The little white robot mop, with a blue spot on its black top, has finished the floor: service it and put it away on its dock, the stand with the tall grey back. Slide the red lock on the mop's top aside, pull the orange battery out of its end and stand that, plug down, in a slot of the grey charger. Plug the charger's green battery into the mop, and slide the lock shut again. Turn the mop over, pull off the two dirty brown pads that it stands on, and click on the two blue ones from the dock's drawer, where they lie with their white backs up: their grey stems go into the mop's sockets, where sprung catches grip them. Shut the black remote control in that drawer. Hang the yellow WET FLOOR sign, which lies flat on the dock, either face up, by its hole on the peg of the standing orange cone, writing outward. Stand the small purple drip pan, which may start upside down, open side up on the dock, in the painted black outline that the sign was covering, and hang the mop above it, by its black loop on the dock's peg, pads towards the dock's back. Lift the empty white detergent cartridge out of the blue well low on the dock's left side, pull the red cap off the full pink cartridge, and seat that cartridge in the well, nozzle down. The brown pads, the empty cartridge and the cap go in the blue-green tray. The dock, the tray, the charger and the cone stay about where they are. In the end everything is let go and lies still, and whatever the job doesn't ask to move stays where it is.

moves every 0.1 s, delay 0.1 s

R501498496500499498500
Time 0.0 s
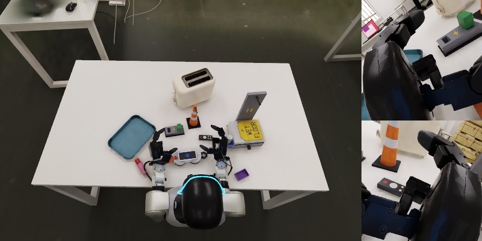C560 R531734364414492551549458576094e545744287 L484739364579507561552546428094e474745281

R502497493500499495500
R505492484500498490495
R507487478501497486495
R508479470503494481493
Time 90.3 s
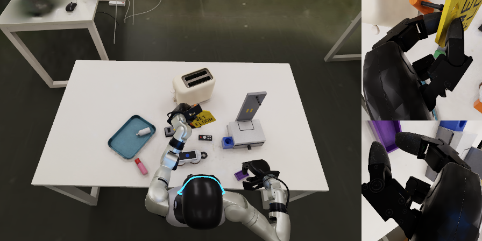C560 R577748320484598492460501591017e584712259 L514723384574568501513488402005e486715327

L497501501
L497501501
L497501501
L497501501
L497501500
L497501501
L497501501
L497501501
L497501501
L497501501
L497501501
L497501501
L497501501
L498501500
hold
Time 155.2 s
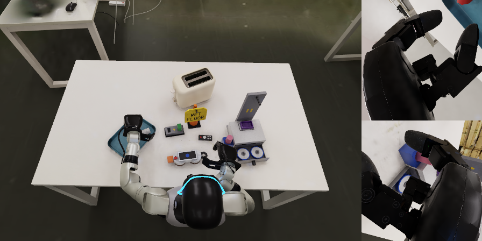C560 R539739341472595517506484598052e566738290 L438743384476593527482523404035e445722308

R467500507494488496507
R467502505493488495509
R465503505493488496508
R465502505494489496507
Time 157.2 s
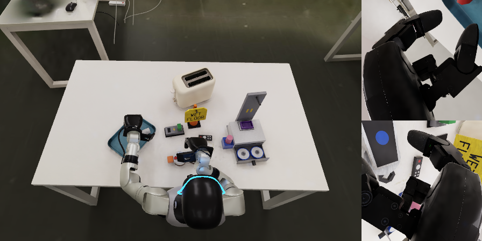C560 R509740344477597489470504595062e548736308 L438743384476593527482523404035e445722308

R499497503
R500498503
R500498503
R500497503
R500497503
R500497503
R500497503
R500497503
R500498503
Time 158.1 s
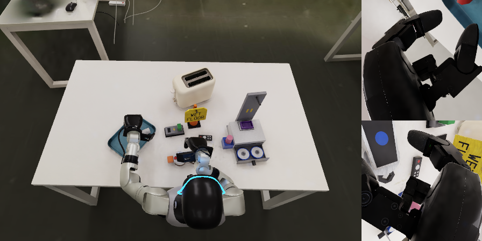C560 R508740345477597489470503595062e548736308 L438743384476593527482523404035e445722308

R500499502
hold
hold
R499500501e502497505
Re508491512
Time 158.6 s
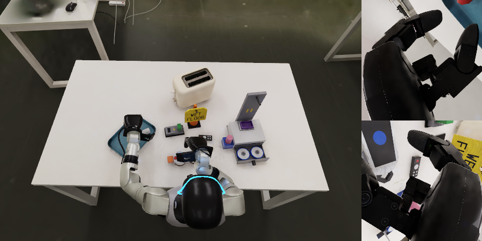C560 R508739345478597490470502595062e548736309 L438743384476593527482523404035e445722308

Re511489514
R500503498e507493508
R499503498497500501500
hold
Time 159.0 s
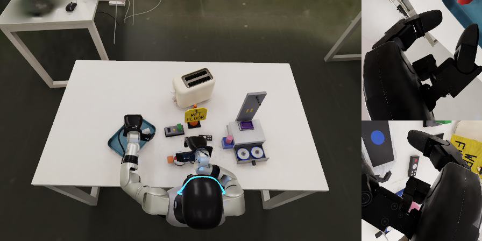C560 R508739345479597491470502595062e550733312 L438743384476593527482523404035e445722308

hold
hold
hold
hold
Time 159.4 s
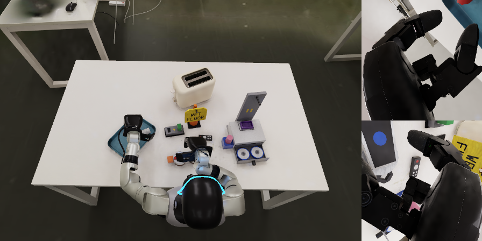C560 R508739345478597490469503595062e550733312 L438743384476593527482523404035e445722308

hold
R500503500
R499507500
R499513500
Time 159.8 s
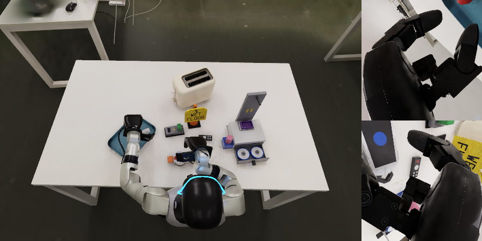C560 R508740345478597490470503595062e550733312 L438743384476593527482523404035e445722308

R497515499
R497514498
R497509499
R498508499
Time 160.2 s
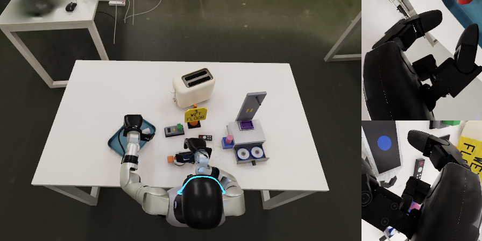C560 R508744345477597490471503596062e550735309 L438743384476593527482523404035e445722308

R497509498
R497510497
R497508497
R498506498
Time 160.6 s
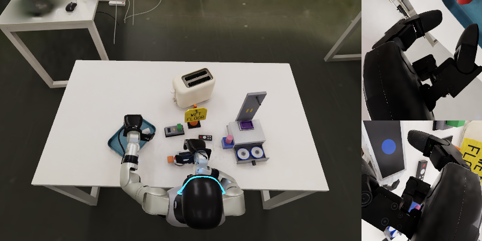C560 R508747345477597490471503596062e550736308 L438743384476593527482523404035e445722308

R497506498
R498505498500498500460
R498503498500499500460
R498502498500499500460
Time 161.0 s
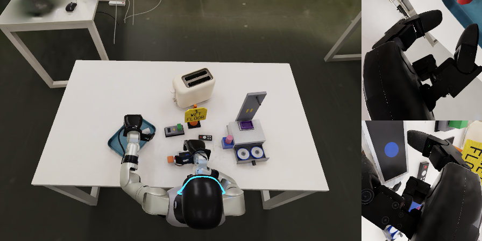C560 R507748345477597490471503596051e550736307 L438743384476593527482523404035e445722308

R499501498500499500460
R499501498500499500460
R499501498500499500460
R499501498
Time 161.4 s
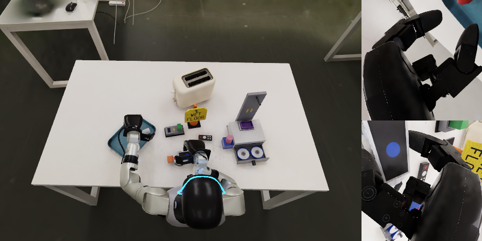C560 R507748345478597490470503595046e550737307 L438743384476593527482523404035e445722308

R499501498
R499501498
hold
hold
hold
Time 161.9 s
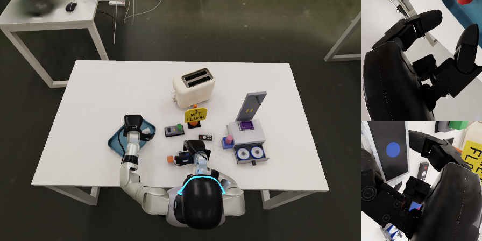C560 R507748345477597490470503595046e550737307 L438743384476593527482523404035e445722308

R500498499 L503496497500502500500
R500494500 L506491493500504501500
R500488505499498501490 L512482486501508501500
R501482513500497502490 L518474481502512502500
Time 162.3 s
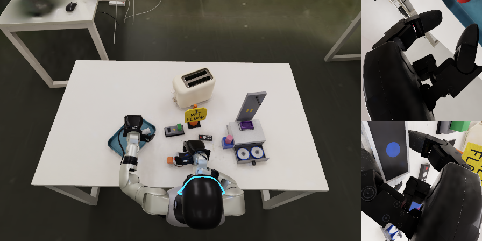C560 R507748344478597487468505595046e550736307 L439742383475593527479523405035e444722306

R502483514500498502490 L515478485502510501500
R503484516500496503490 L519476485502511501500
R505486518499494503490 L518474481501511501500
R506484522498492504490 L520469477502513502500
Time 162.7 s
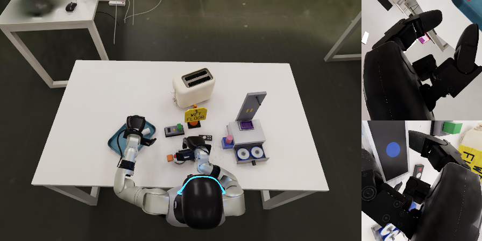C560 R507744347477596484463507593046e551734311 L444734377476592532467523408035e440721301

R504486517500494504490 L516478485502509500500
R507487516500493504490 L515478484501509501500
R510486517499491505490 L515476481501510501500
R513485520499489505490 L518471476501513502500
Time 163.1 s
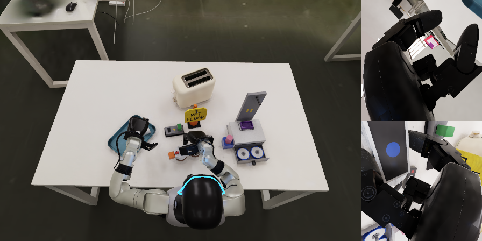C560 R509741352476594477453509588046e554731313 L450726371478591536456524414035e437718297

R508486515500492505490 L514479484501509501500
R512484512500491506490 L515480484501510501500
R517480512500489507490 L517479481501511501500
R519477512501488507490 L518477479501513502500
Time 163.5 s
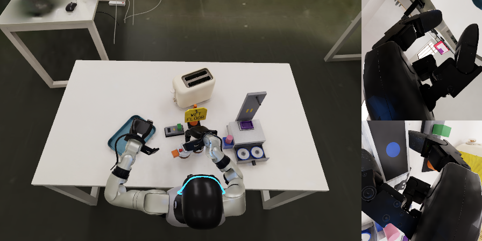C560 R513739355475592471442510581046e558728315 L456718364481590540444524421035e434714294

R522471509501487508490 L520479480501514502500
R526466506501486509490 L522480481501515503500
R525467505501488509490 L519485484501513502500
R523465501501487510490 L519488486500514502496
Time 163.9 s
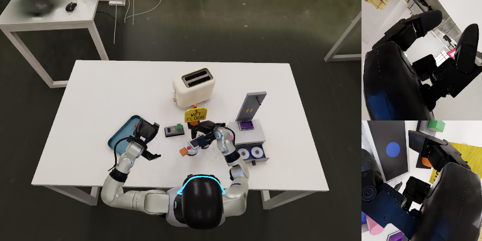C560 R522732357475590465430508571046e563724317 L463710358485588545430523432035e433710292

R525463498500487509490 L520490488500514502500
R525463498501488509490 L519491489500514503500
R522464495500488509490 L523491487500516503500
R519465493500487508490 L526491485500518503500
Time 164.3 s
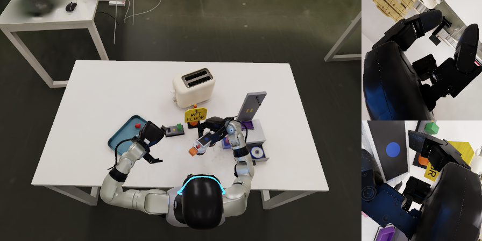C560 R530724356474587458419504559046e567719318 L471705354490586550419522446035e433708294

R514471493500490507490 L530489483500521504500
R508478495501492506490 L530490482499521504500
R504484498502496505490 L531490482498521504500
R502487501503499504490e507490500 L530492483498521504500
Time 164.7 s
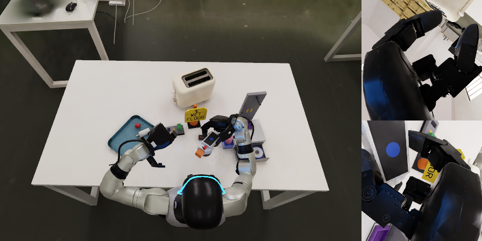C560 R534718353476585452412502548046e569716319 L483699348499584555406518470035e433704298

R502488502503501503490e508490500 L530492484498521504500
R501490502502501503490 L530493484497521504500
R498489502502500504490 L530494486496521504500
R499489503503500503490 L530495488496521504500
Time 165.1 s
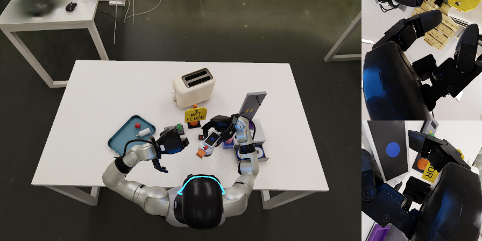C560 R535718353476585452412502547046e570714319 L495694341508582557401512497035e436699306

R500489503503501503490 L529502493496520504500
R500490503502501503490 L529507497497520504500
R500490503502501503490 L530514503498520505500
R500490503502501503490e505491500 L530517508500520505500
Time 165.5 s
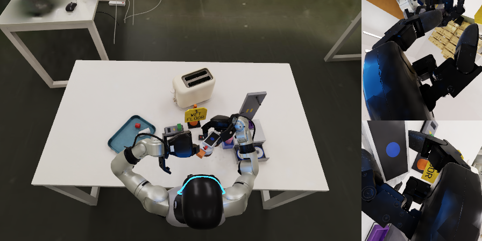C560 R534717353476585452412502547046e570714319 L507693337519583553403506525035e443697316

R500490503502501503490e506491500 L528519511500518505500
R500490503502501503490 L523518511500515504500
R499490503503501504490 L519516509500512504500
R500489503503501503490 L511510507499507502500
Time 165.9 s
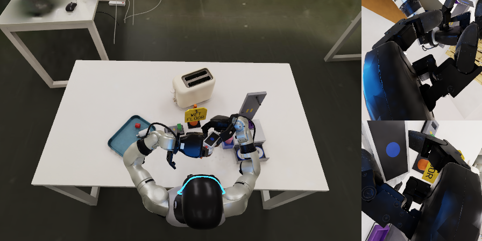C560 R534718353476584452412502547046e571713318 L517699338527583549412501547035e452699324

R500488503503501503490 L509508506499505502495
R501489503503501503490 L509506504499505501495
R501489503503501503490 L511506504499506501500
R501489503503501503490 L509505504499505501500
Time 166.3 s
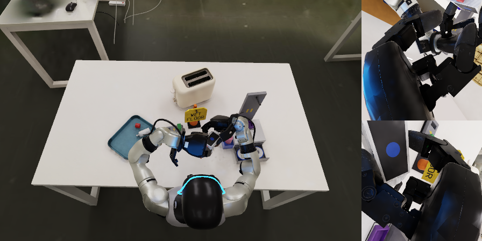C560 R534718353476584452412502547046e571713318 L521702339528583548416498554032e457700326

R501489503503501503490 L508505504499505501500
R501489503503501503490 L505503503
R500491503502501503490 L505503503499503500500
R500494502 L507503502499503500500
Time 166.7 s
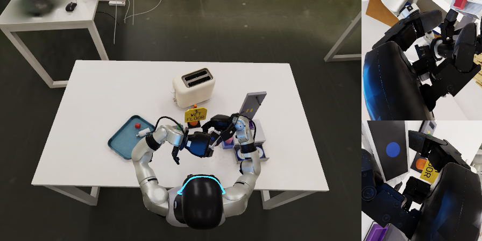C560 R534716353475585453412500547046e572712319 L523704340530583547419496558032e460700328

R500496501 L507503502499503500500
R500497501 L505502502
R500497501 L502500502
R500498501 L502499501
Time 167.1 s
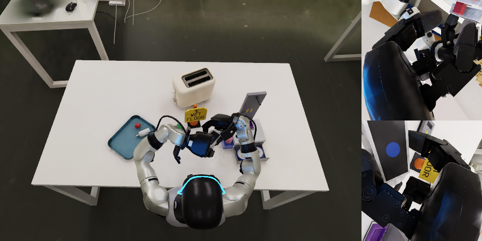C560 R534715354474585454412499548046e572712319 L525705340530583546420496560032e461700328

R500498500
R500498500
R500498500
hold
hold
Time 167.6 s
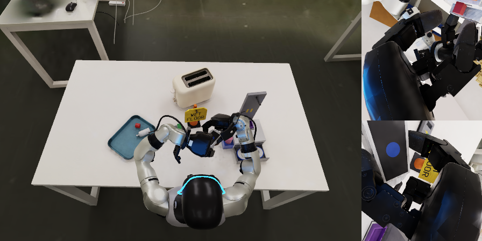C560 R534715354474585454412499548046e572712319 L525704340531584546420496560032e462700328

hold
hold
hold
hold
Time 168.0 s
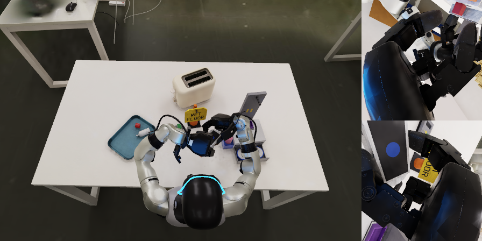C560 R534715354474585454412499548046e572712319 L525704341531584545420497560032e462701328

L500503500
L500505501
L500506502
L500506504
L500507505
L500508505502499500500
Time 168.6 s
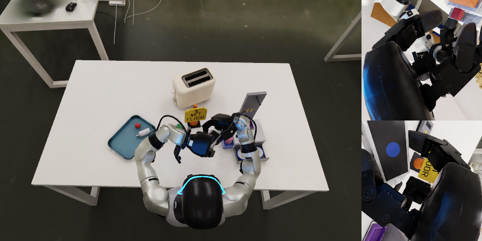C560 R534715354473585454412499548046e572712319 L526706341531584544421497561032e462702328

L500508506
L501508506
L501506504
L499505505
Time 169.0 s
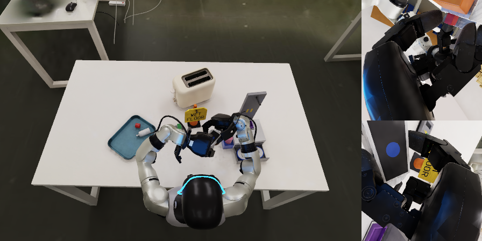C560 R534715354473585454412499548046e572712319 L526709342532583545421497561032e463704328

L497504506
L495504507
L494503507
L492503508
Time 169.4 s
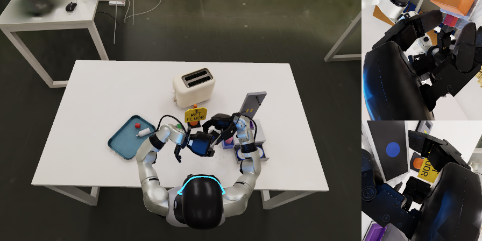C560 R534715354473585455413498548046e572712319 L526709342534583544422499563032e463704328

L491503508
L490503509501497502500
L500500500500500500500
L500500500
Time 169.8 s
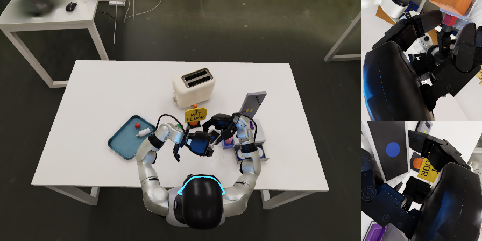C560 R534715354472585455413498549046e572712319 L525709342536583542423500564032e463704328

hold
L498501503
L498501504
L497501505501497501500
L495502507501497502500
L494502508502496502500
L493503510502496503500
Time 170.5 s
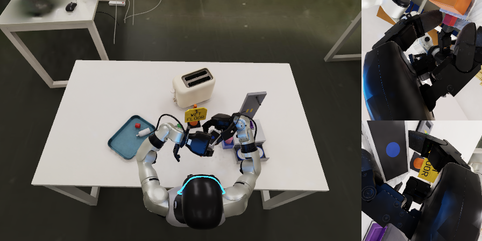C560 R534715354473585454412498548046e572712319 L525709342536583542424500565032e463704328

L492503511503495503500
L491503512503494503500
L491504513503494503500
L490504513503493504500
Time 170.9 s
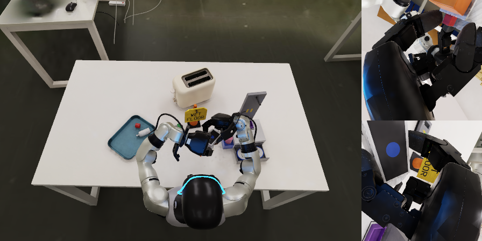C560 R534715354472585455413497549046e572712319 L525708342536583542424500565032e463704328

L490504513503493504500
L494503506502496502500
L495503505502497502500
L495503506501497502500
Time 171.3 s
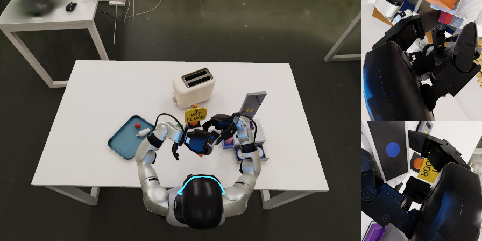C560 R534715354473585454412498548046e572712319 L524709345533583545422498562032e462704328

L495503506501497502500
L495503505501497502500
L495503505502497502500
L495503505502497502500
L495503505502497502500
L496503505501497502500
L496503504501497502500
L496503504501497502500
L495503505502497503500
L495503505502497503500
L495503505502497503500
L495503505502497503500
L495503506502497503500
L495503506502497503500
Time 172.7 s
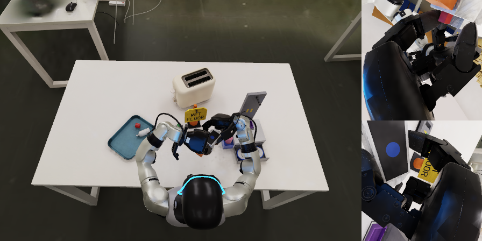C560 R534715354473585454412498548046e572712319 L523709345533583544422498562032e462704328

L496503505501497502500
L496503503501498502500
L496501503
L495499502501498502500
L493497497502498501500
L492496491
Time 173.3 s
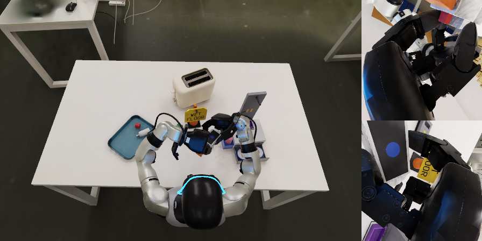C560 R534715354472585455413497548046e572712319 L523709345532583545421497561032e462704328

R502501500 L491499485503499499512
R503502501 L492503482503500498512
R502501502 L494504483503501498508
R501501502 L496502485503501498506
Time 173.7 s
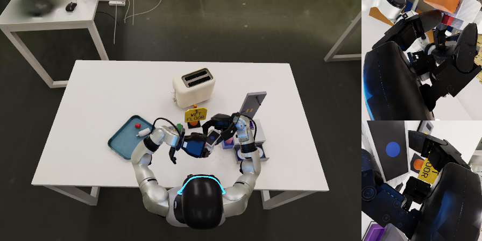C560 R534715353474585454412499547046e572712319 L520709341532581549420496559034e458705326

R500500503 L499500488502502498505
R499500503 L499501490501502498510
R499500503 L499502491500502498510
R499500503 L499503490500501498509
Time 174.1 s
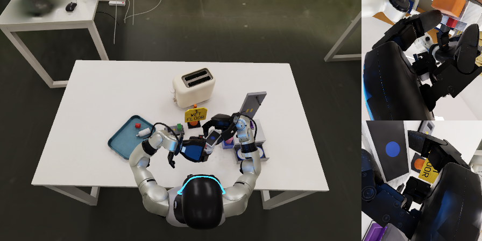C560 R535715353475585453412499547046e572712319 L519709338533579551420495560037e456707324

R499500503 L499503490501501498507
R499500503 L499503490501501498506
R499500503 L499502493500501499505
R499500502 L499501497500501499505
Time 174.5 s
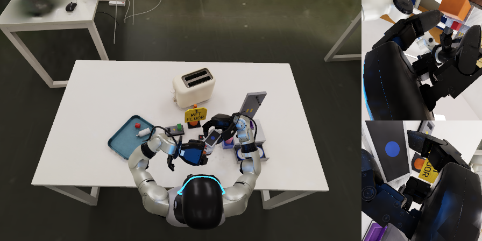C560 R535715353474585454412499547046e572712319 L519710335535578551421496561041e454709323

L500500499500500499505
L500500499499500499505
L500500499499500499505
L500500499499500499505
